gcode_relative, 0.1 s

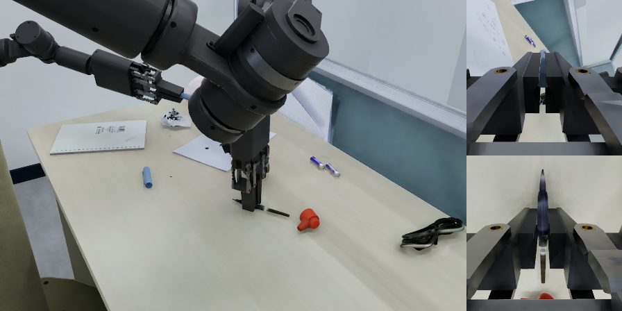R 450 -232 18, 2 -3 -100, 87 50 0, 8. L 445 75 120, 62 -76 -18, -16 -34 93, 3. Camera 64 -815 511, 44 75 -50, 86 -51 0

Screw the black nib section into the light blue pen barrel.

T1 G91 G1 X0.0 Y1.2 Z7.2 A0.0 B0.0 C0.0 S0.0
T2 G91 G1 X1.7 Y-2.1 Z0.3 A0.0 B0.0 C0.0 S0.0
